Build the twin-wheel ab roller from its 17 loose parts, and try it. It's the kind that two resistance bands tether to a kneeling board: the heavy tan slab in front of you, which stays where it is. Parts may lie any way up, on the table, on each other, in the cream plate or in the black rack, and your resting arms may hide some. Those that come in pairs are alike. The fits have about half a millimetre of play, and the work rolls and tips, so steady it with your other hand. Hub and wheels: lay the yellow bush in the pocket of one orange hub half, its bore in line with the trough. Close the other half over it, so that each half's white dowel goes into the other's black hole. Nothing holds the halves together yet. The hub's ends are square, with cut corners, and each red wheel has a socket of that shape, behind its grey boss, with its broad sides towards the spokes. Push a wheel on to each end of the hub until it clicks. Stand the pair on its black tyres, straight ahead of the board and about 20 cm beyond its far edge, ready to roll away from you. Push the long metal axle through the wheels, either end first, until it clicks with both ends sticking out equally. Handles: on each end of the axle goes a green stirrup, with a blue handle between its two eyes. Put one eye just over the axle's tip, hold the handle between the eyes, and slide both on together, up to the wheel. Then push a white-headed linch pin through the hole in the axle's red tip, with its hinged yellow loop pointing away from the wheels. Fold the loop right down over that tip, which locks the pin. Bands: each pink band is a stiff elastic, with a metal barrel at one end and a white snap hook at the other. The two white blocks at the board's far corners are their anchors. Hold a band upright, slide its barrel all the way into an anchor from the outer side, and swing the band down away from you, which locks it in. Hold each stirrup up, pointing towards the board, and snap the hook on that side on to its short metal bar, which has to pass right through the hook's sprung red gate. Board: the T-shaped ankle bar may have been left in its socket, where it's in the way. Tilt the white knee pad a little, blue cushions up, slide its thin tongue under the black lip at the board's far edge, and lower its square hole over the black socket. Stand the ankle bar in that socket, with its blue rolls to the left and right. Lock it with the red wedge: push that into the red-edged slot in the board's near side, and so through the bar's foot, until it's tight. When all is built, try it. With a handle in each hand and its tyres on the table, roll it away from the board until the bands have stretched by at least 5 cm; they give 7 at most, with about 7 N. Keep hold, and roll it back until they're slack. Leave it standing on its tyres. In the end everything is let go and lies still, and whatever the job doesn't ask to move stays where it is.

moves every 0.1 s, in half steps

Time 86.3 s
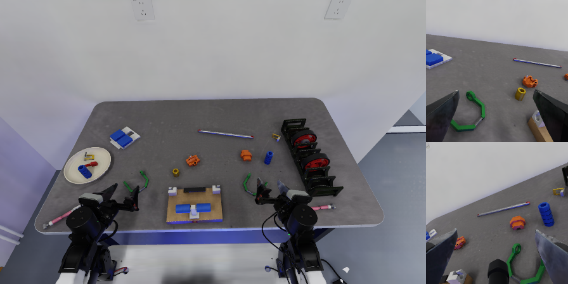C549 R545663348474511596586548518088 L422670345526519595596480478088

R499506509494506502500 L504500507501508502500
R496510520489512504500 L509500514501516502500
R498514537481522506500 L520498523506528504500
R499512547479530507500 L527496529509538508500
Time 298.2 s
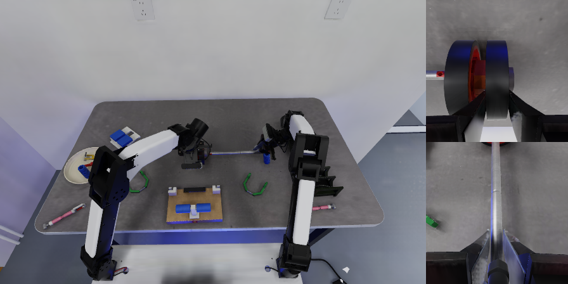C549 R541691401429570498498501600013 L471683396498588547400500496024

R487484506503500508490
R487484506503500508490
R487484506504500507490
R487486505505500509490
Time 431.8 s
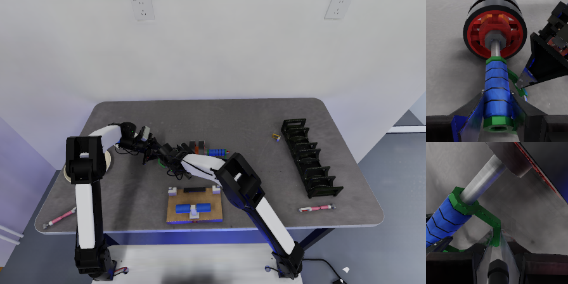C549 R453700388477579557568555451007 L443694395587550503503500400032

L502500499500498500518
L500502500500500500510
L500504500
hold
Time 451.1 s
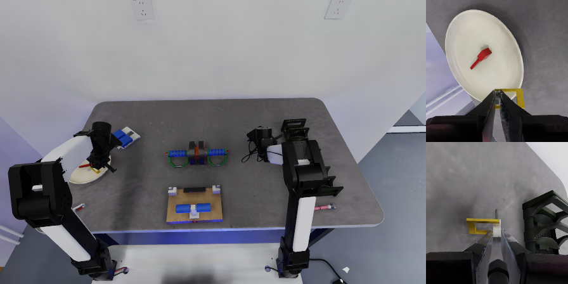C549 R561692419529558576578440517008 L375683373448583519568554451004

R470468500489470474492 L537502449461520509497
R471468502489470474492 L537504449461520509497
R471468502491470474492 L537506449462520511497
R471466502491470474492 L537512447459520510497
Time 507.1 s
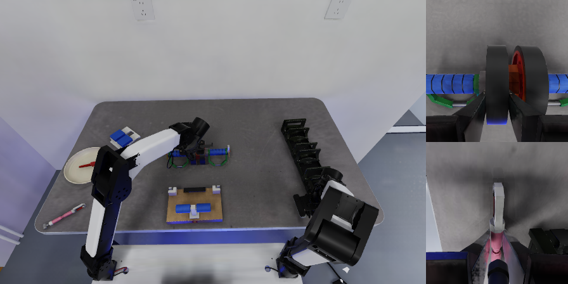C549 R595702339520597513488489599012 L475685393497588547600501505024

R504464494 L491492510
R504458492 L483492518
R497450492 L477494525
R493448492 L473494532
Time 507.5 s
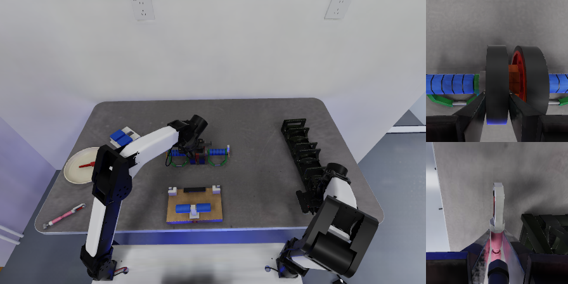C549 R595695339520597514488488599012 L475684394499590544600500503024

R483442493 L474500530505498502490
R475438496 L477506525505496502490
R461442498 L483504518505496502490
R451450500 L484504516505496502490
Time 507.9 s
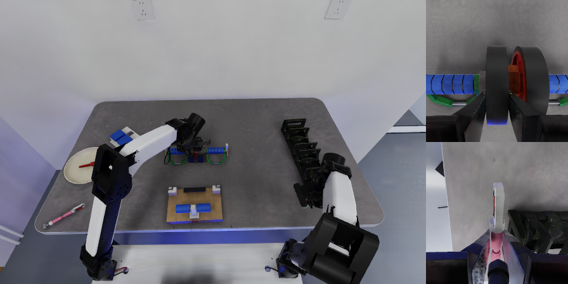C549 R588682340520597515486488598012 L473684397500590544600499502024

R467470497498506501490 L484504516505496502490
R472478499497508499490 L486502515505496502490
R467478503497506499490 L486504515505496502490
R468478505 L484504514505496502490
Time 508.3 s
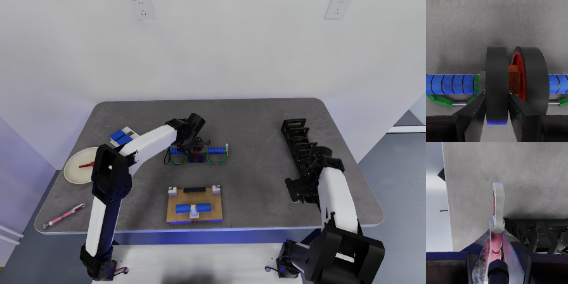C549 R580678341518597514486489598012 L473684397500590545600499502024

R475482502499506498490 L484502514505494502490
R485486501501506496490 L486502515503494503490
R492488501501504496490 L486504515503494503490
R494488500 L484504514503494503490
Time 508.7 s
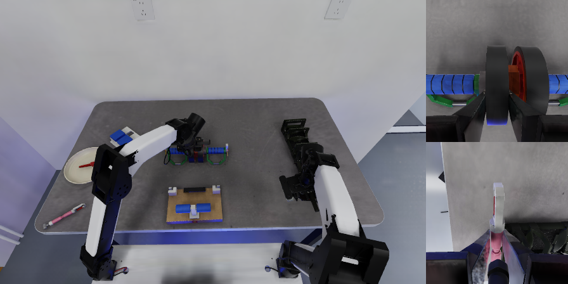C549 R576676342519597513487489599012 L473684397500590544600499502024

R492488503 L484504514503494503490
R492490503 L486504513505494502490
R494490502 L484504514505494502490
R494490502 L484504514503494503490
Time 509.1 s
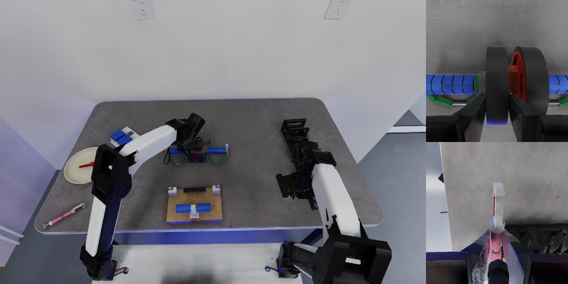C549 R573674343519597514487489598012 L473684397500590545600499502024

R496492501 L484504514503494503490
R502494499 L486502513503494503490
R506496498 L486504513503494503490
R506496500 L484504514503494503490
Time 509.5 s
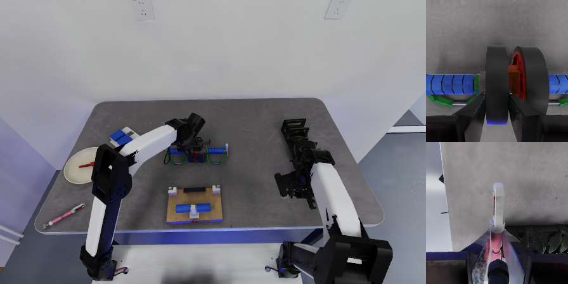C549 R572674343519597513487489599012 L473684397500590545600499502024

R506496500 L484502514505494502490
R508496499 L486504513503494503490
R508496499 L486504513503494503490
R508498499 L484504514503494503490
R508496499 L486504513505494502490
R508496499 L486504513505494502490
R508498499 L484502514505494502490
R508496499 L484502514503494503490
R508496499 L486504513503494503490
R508496499 L486504513503494503490
R508498499 L482502517503494503490
R508496499 L479500518503494503490
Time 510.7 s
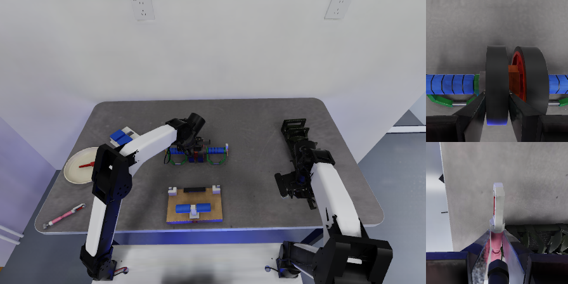C549 R572674343519597513488489599013 L473684397500590544600499502024

R504498501 L476500521505494502490
R504498501 L472498522505496502490
R504498501 L472500522505496502490
R504498501 L475504519503494503490
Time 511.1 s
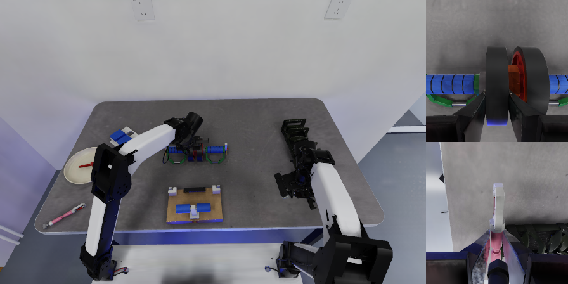C549 R572674343519597513488489599013 L472684398501589545600498501024

R504498501 L478502516504494505490
R504498501 L479502513504494505490
R504498501 L479502513504494505490
L479502513504494505490
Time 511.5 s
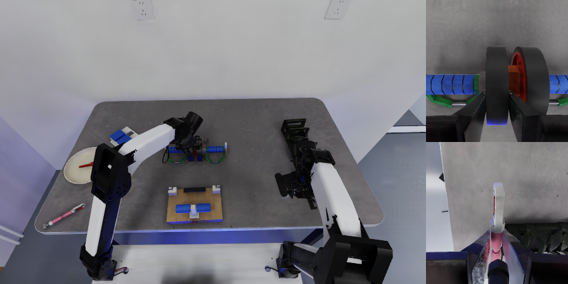C549 R573674343520597513488489599013 L472684399501589545600498502024

L479502513504494505490
L479502513504494505490
L481502513504496505490
L486502507501496504490
L491502503
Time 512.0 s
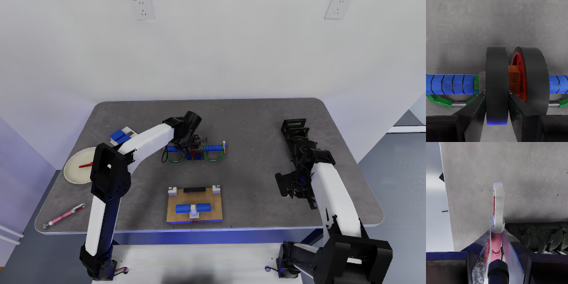C549 R573674343520597513488489599013 L470684400500589546600499503024

L494502500
L494502500
L494502500
L494502500
L494502500
L496502499
L496502499
L496500499
L496500499
L496502499
L498500501
L500500500500500500490
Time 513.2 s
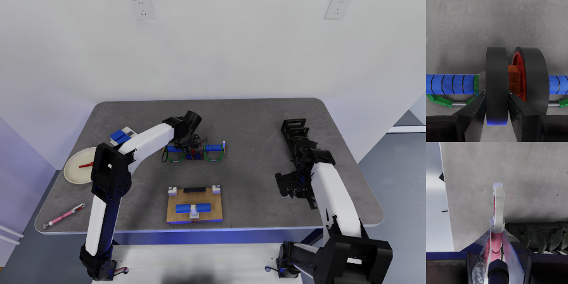C549 R573674343520597513488489599013 L470684400499589546600499503024

L500500500500500500514
L500500500500500500513
L500500500500500500510
L510500492
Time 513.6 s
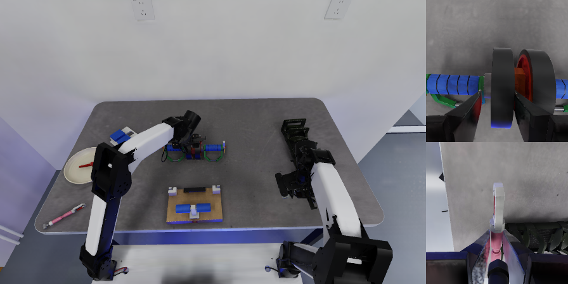C549 R573674343520597513488489599013 L468685402497588547600501505035

L511500490
L511500490497504497500
L511500490497504497500
L511500490497504497500
L511500490
L511500490497504497500
L512500492
L512500492
L510500492
L511498494
L511498494
L511498494
L511498494
L511498494
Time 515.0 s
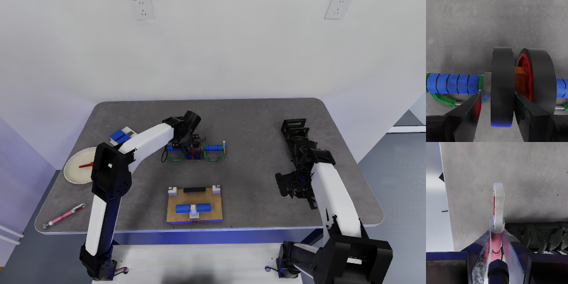C549 R573674343520597513488489599013 L468685401497589546600501505035

L511498494
L509498497
L508498499
L510496499
L510496499
L508496499
L508496499
L508496499
R479498501498498507490 L513484494
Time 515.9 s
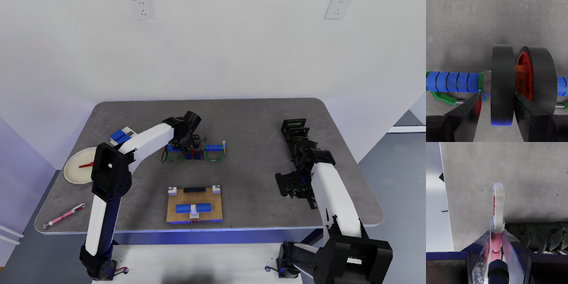C549 R573673343520597513488489599013 L468685401497589545600501505035

R460494501494494515490 L514474487
R436492499491490524490 L514454478
R423492497488488527490 L512438479504500494500
R433496496489490525490 L509444484504500494500
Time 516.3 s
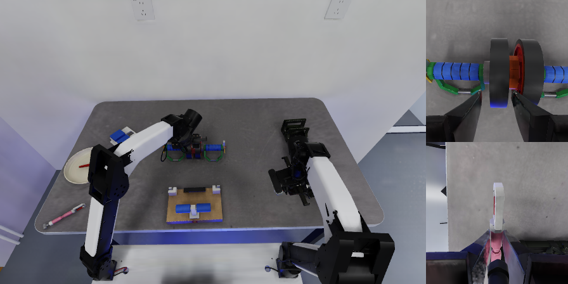C549 R562671344507599510482491598013 L469679397497589545600501504035

R433494496489492525490 L502442487504504494500
R425492496488490527490 L498434488505508496500
R430492494489490525490 L499432492505508496500
R434494493489490525490 L494428496506512494500
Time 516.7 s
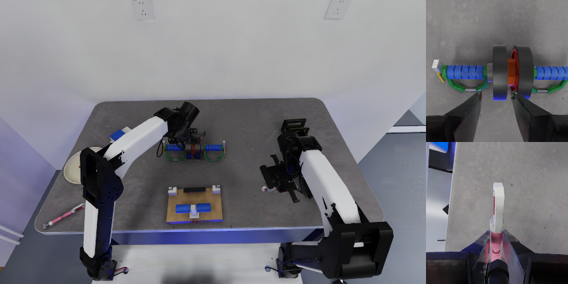C549 R550670344493600505477494597013 L468668395499588547600500501035

R432492494489490525490 L489426498506516494500
R428492495488490525490 L485416501508518493500
R428490495488490525490 L487414498511522494500
R428490495488490527490 L487418494511524494500
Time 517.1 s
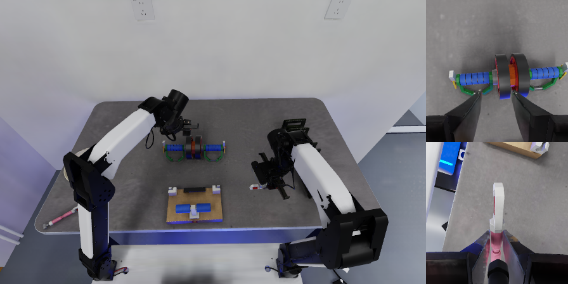C549 R539668344480598499471496596013 L464656395505587550600498492035

R428490493488490527490 L487418494511524494500
R451494493491494518490 L495442498506518494500
R451492493491494518490 L496444495508520493500
R439490495489490523490 L492434490511524494500
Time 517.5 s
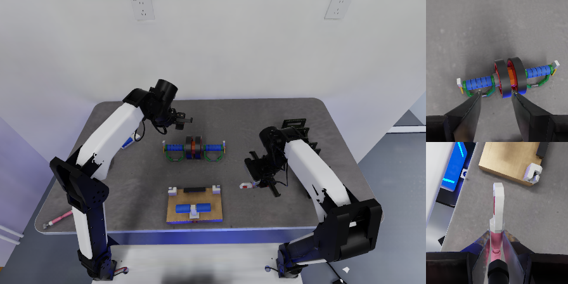C549 R528666344467594492466496594013 L461644394514584552598497479035

R428488495488490527490 L490418491513528494500
R424488494486488528490 L490414489514530493500
R418484496487488530490 L490422482514534491500
R429488497488490527490 L494436483512530492500
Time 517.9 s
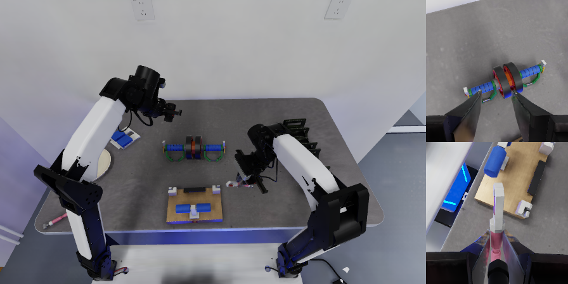C549 R515664344454587483459496591013 L457631393525580555593496464035

R428486495490490527490 L496438482514530493500
R423486497489488529490 L497440480514534493500
R429486497488490527490 L498446482514530493500
R429484497488490527490 L500450477514530491500
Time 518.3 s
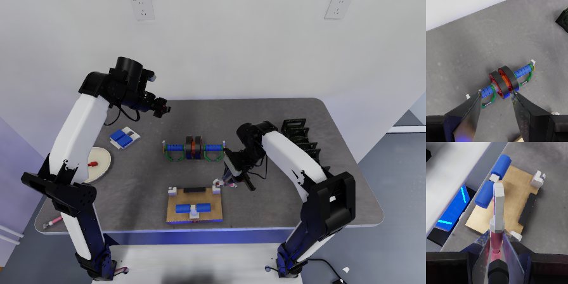C549 R504663344444579476454495589013 L454623390535576555587496451035

R423482497488488527490 L504454473514534491500
R431484496488488527490 L502460476514530493500
R431486496488490527490 L504466475516530492500
R425484496487488530490 L507472470516534490500
